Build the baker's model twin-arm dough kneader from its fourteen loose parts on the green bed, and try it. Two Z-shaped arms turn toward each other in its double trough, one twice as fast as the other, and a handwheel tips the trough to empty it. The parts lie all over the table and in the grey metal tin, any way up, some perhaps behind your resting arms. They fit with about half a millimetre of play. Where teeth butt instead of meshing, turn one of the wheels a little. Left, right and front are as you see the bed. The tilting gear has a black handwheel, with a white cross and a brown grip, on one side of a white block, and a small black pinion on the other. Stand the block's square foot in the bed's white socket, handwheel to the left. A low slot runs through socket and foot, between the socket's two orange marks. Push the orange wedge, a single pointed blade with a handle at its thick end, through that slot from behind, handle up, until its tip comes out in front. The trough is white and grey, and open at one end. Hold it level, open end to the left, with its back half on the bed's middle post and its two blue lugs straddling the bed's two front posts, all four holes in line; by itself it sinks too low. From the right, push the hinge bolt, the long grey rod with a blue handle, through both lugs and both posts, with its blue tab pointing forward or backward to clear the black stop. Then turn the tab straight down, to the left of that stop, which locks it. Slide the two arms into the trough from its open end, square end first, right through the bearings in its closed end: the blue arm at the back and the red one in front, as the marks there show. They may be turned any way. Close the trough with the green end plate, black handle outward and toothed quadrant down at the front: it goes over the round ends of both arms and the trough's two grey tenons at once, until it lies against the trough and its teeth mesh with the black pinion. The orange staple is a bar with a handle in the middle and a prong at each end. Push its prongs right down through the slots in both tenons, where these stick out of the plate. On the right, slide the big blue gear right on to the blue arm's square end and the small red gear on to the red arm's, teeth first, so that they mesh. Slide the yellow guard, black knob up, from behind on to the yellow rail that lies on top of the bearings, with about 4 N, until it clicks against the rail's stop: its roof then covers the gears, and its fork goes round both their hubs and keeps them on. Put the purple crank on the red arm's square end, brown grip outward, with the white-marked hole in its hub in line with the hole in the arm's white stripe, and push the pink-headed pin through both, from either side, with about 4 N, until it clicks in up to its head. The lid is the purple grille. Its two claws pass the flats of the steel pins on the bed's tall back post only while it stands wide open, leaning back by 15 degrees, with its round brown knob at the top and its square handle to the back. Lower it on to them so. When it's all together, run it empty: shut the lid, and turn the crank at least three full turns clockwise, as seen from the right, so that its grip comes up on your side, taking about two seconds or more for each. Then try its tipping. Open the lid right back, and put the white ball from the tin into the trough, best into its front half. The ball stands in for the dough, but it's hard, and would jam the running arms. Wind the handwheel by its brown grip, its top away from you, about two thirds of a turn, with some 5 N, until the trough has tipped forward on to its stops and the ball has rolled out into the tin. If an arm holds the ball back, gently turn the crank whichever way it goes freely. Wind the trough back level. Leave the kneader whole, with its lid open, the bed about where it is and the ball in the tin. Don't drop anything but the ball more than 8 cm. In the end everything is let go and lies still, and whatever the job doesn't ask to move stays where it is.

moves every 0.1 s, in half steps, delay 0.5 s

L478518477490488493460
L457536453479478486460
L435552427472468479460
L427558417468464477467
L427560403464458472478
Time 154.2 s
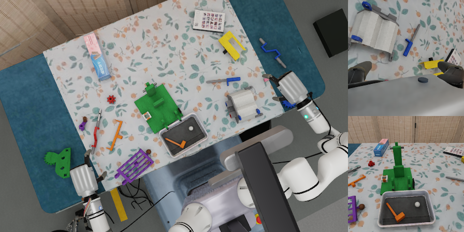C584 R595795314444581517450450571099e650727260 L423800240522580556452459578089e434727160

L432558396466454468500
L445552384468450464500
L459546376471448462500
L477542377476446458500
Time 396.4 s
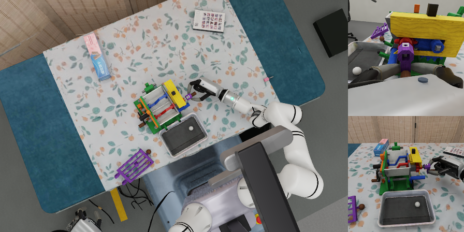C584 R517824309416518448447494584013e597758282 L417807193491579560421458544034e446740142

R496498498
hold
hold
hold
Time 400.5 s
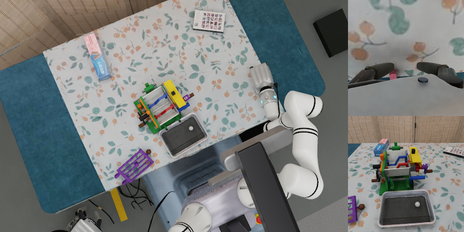C584 R600836332526596513463498593034e608742288 L417807193491579560421458544034e446740142

hold
hold
hold
hold
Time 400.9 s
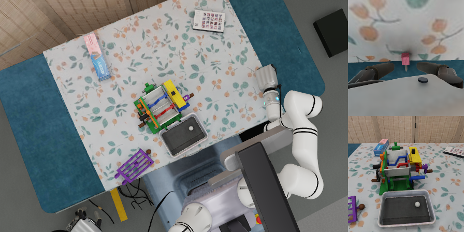C584 R604836331532594512464501593034e607742288 L417807193491579560421458544034e446740142

R507514502
R510524503
R510528500
R503518498
R503514500
R503516500
R504518499
R503518498
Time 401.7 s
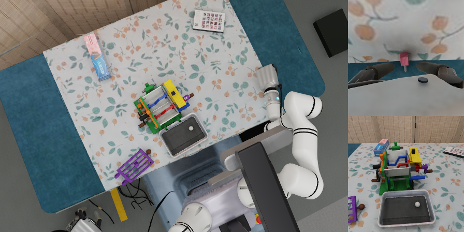C584 R605838332532594512464500593034e608744287 L417807193491579560421458544034e446740142

R504518499
R504516499
R503510498
R500506497
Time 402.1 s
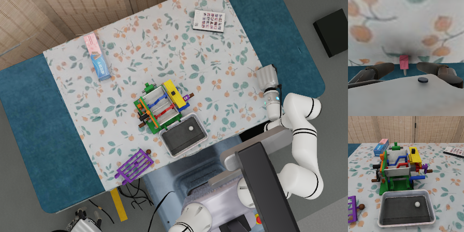C584 R606841333532594512464500593034e608746287 L417807193491579560421458544034e446740142

R499504498498498501469
R499504498498498501469
R502502499500500500492
R502502499500500500492
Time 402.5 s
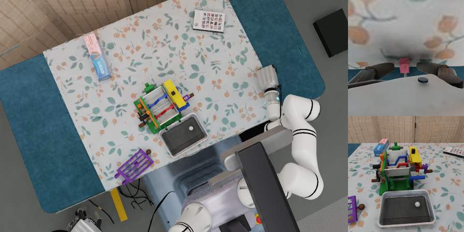C584 R607843333532594512464500593034e608748286 L417807193491579560421458544034e446740142

R500502500500500500492
hold
hold
hold
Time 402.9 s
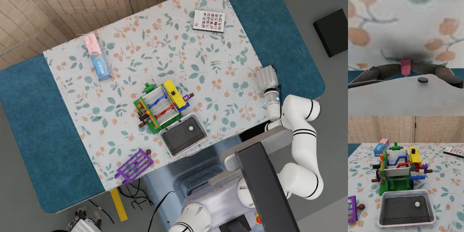C584 R607843333532594512463500593012e609748286 L417807193491579560421458544034e446740142

hold
R499484498
R499466498
R501450504
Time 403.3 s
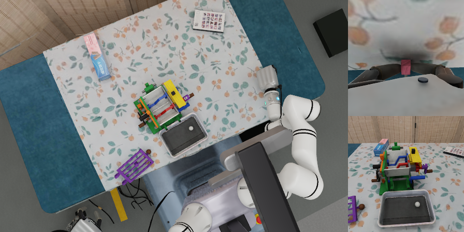C584 R607843332532594512463500593012e609747286 L417807193491579560421458544034e446740142

R503448508
R465442504499498516492
R428432501496498531492
R389446499492494546492
R372466494488494554492
R362480484485492556492
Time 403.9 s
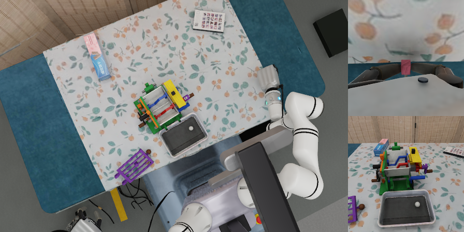C584 R606836331530595511463501593012e609740288 L417807193491579560421458544034e446740142

R358478484485492559492
R359470479482490559492
R364464475481490554492
R368454472480490553492
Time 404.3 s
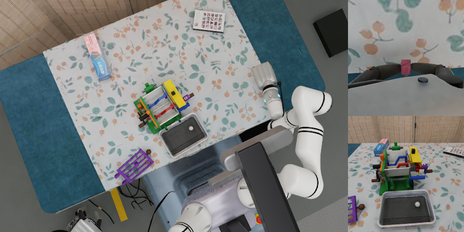C584 R584827330496600504462495592012e610732290 L417807193491579560421458544034e446740142

R369448466478488554492e512502496
R375436461477486552492e515498496
R383430458473486550492
R391428455473484548492
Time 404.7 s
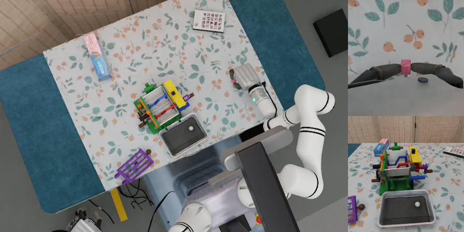C584 R558823325460591491460492591012e611730289 L417807193491579560421458544034e446740142

R395426454474484545492
R412468456476484538492
R426510455477484532492
R464522472488492517492
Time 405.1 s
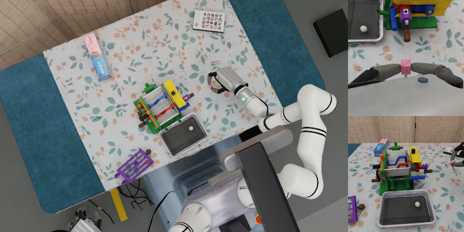C584 R532811316431566470455493589012e612731289 L417807193491579560421458544034e446740142

R488508491
R499496506
R499496506
R500496503
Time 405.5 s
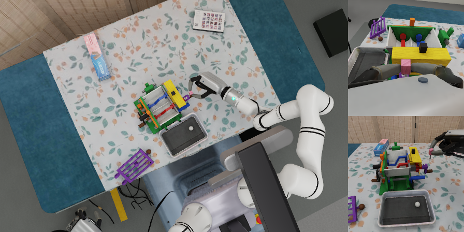C584 R514804307420536453448496585012e612734289 L417807193491579560421458544034e446740142

R500496503
R500496503
hold
hold
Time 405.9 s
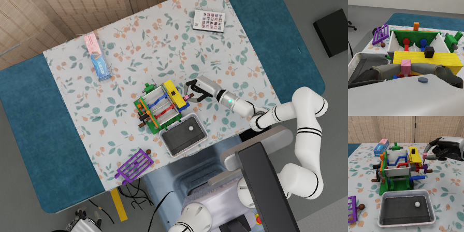C584 R513805306420534451447495585012e611739288 L417807193491579560421458544034e446740142

hold
R501504502
R501510502
R501512502
R502512499
R502512499
R500514497
R500514497
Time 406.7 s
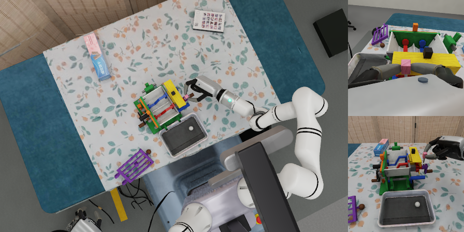C584 R513805307419534452447495585012e611739288 L417807193491579560421458544034e446740142

R500512497
R500512497
R500514497
R500514497
